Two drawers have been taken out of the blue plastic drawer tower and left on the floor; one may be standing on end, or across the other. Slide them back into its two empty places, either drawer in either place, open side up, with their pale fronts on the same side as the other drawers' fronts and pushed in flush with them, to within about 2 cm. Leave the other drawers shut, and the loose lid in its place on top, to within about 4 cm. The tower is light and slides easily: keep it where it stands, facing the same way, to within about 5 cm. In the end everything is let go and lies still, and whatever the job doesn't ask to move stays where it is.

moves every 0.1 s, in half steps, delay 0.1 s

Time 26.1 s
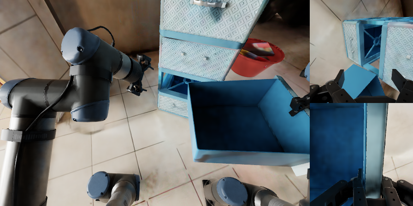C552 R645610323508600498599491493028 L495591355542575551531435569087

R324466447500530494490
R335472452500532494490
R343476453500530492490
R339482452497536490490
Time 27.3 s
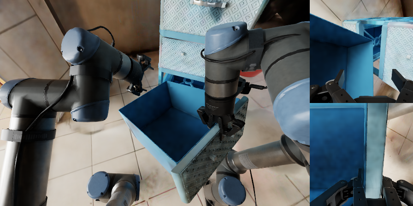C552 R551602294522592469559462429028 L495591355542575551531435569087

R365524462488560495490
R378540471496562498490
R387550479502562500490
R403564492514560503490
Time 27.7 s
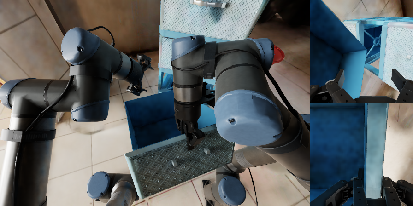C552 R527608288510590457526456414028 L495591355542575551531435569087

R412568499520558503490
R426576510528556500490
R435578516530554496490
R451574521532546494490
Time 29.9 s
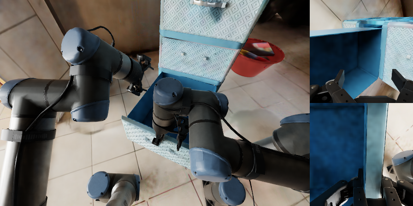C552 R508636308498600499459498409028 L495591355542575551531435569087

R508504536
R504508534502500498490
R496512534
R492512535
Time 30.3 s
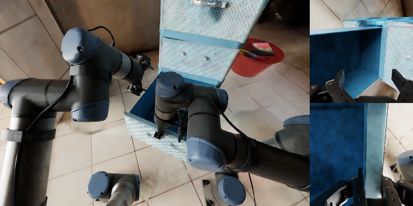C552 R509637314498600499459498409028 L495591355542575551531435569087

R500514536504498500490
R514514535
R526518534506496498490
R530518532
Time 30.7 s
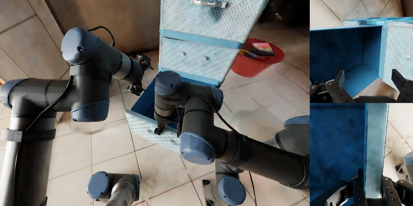C552 R510640320499600501460501409028 L495591355542575551531435569087

R519512521
R509506509
hold
hold
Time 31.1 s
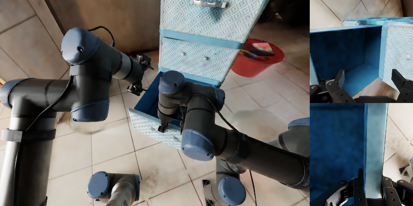C552 R513642324500600502460502408028 L495591355542575551531435569087

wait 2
R515508513502498500490
R528514528504496498490
R549514547504494498490
R556506557502494500490
R564502570502492500490
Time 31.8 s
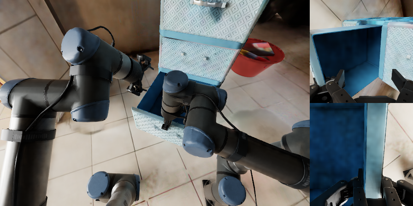C552 R519644329501600504463504407028 L495591355542575551531435569087

R565500580500492500490
R558500593
R548498599
R540498604
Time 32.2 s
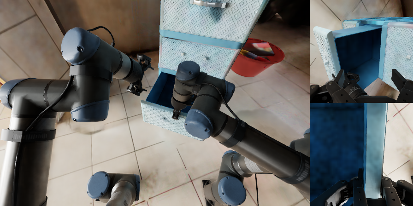C552 R530644344501600504467504406028 L495591355542575551531435569087

R540498604
R538498600
R536498594
R529498578
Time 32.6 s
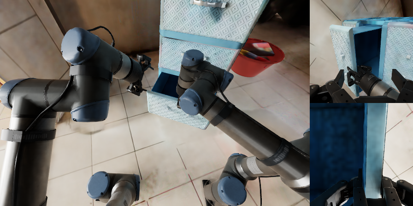C552 R537644362501600504467504406028 L495591355542575551531435569087

R524498567
R517498549500500500540
R514500539500500500540
R507500520502500500540
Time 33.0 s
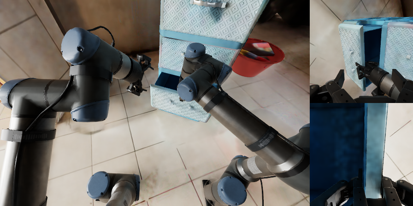C552 R542644374501600504467504406032 L495591355542575551531435569087

R504500508500500500531
R500486500506500500519
R500474500512498497506
R498450500522496495500
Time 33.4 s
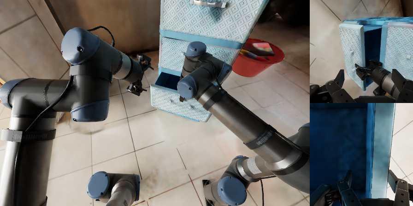C552 R542643376501600506467506406067 L495591355542575551531435569087

R500438500528494492500
R495430490539492490500
R491432481549490489500
R480462461559488486500
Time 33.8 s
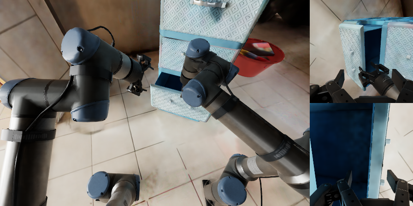C552 R542632375505596526472527408067 L495591355542575551531435569087

R473484448563488484500
R471508444565488484460
R473510450563488484460
R489538481555490487460
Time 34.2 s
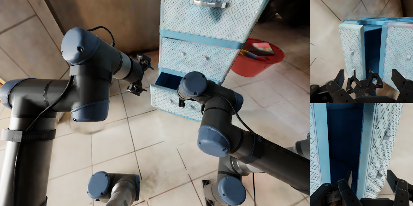C552 R538629366511578562483563424059 L495591355542575551531435569087

R500558506549490487460
R510566525539492490465
R507556522534494492473
R505532514518496495485
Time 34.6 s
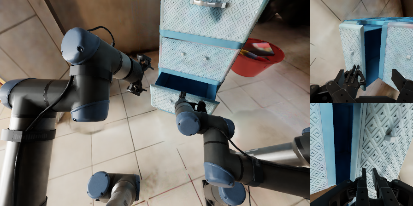C552 R537638367511554583492584446007 L495591355542575551531435569087

R502514504508498498500
hold
hold
hold
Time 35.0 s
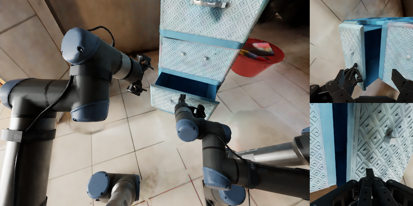C552 R538641368511549586494587451000 L495591355542575551531435569087

hold
R498502508
R495502516
R502502528
R508502532
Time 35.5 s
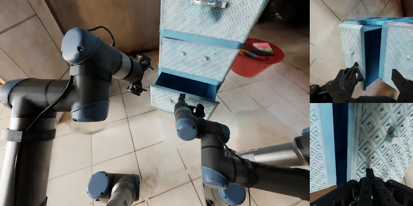C552 R537641370511549586494587451000 L495591355542575551531435569087

R516500539
R517500543
R519502551
R521502553
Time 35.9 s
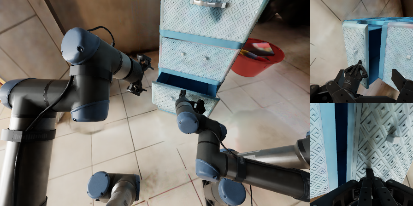C552 R540641377511549586494587451000 L495591355542575551531435569087

R523502555
R523500553
R519502549
R517500545
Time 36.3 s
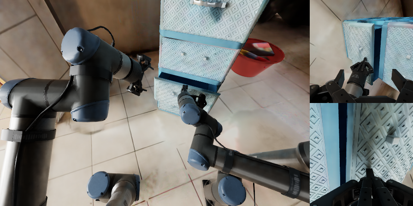C552 R544641387511549586494587451000 L495591355542575551531435569087

R514498539
R514498537
R512498529
R510498525
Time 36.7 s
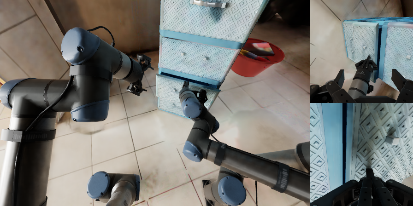C552 R546641394511549586494587451000 L495591355542575551531435569087

R505498514
R502498508
hold
hold
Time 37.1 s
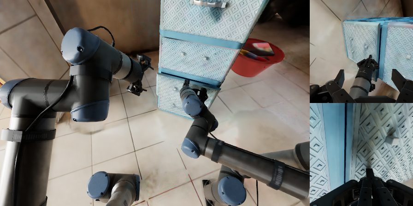C552 R547641396511549586494587451000 L495591355542575551531435569087

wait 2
R503500510
R505500518
R510500527
R512500529
R514500531
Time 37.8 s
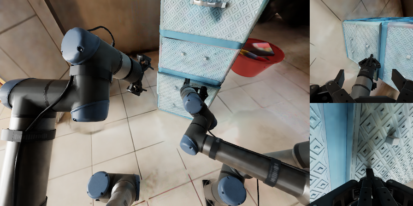C552 R549641399511549586494587451000 L495591355542575551531435569087

R512500529
R509500523
R507500520
R505500512
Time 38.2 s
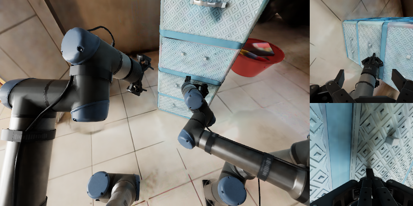C552 R551641404511549586494587451000 L495591355542575551531435569087

R502500506
hold
hold
R491496479500500500540
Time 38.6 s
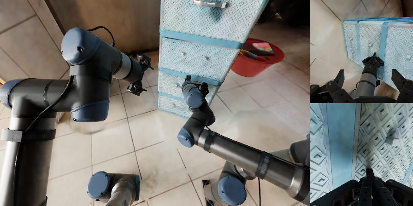C552 R551641406511549586494587451000 L495591355542575551531435569087

R481494455500500500540
R472490430500500500540
R471490422500500500540
R467486414500500500540
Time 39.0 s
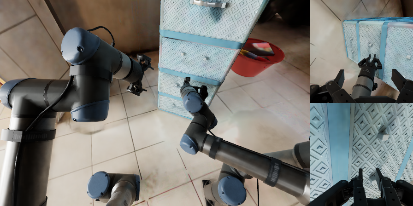C552 R548640397511549586494587451033 L495591355542575551531435569087

R464486410500500500540
R467488414500500500535
R469490422500500500522
R474490437500500502509
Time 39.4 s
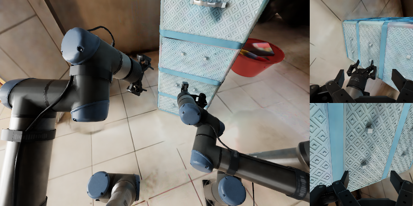C552 R542637381511550586494587451082 L495591355542575551531435569087

R477488445
R488492469
R495496486
hold
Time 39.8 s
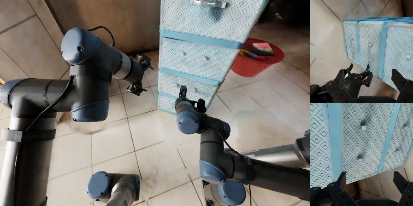C552 R538636373511550586494587451087 L495591355542575551531435569087

hold
hold
hold
hold
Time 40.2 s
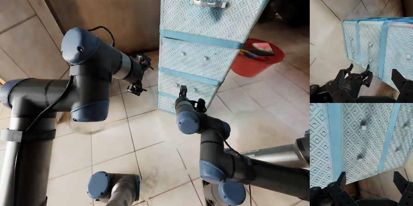C552 R538636373511550586493587451087 L495591355542575551531435569087

hold
hold
hold
hold
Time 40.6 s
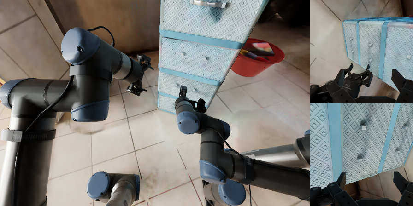C552 R538636373511550586493587451087 L495591355542575551531435569087

hold
hold
hold
hold
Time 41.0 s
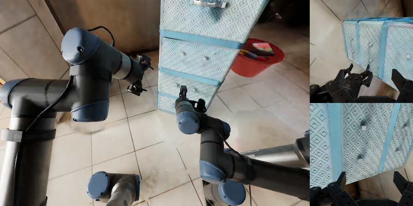C552 R538636373511550586493587451087 L495591355542575551531435569087

done
